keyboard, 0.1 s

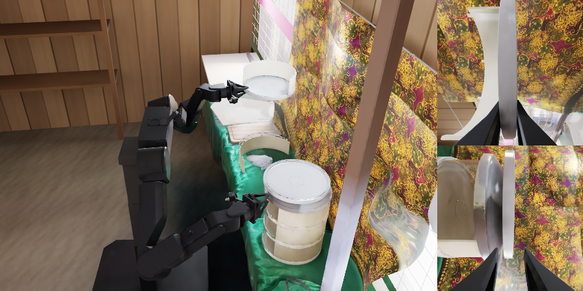R 174 1048 1182, 76 1 65, 0 -100 0, 30. L 136 949 1876, 97 0 26, 0 100 0, 17. Base. Camera 1397, 0 56 83, 100 0 0

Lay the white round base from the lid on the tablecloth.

R> d8 f1 w8 L> x17 B 0 0 -0.1
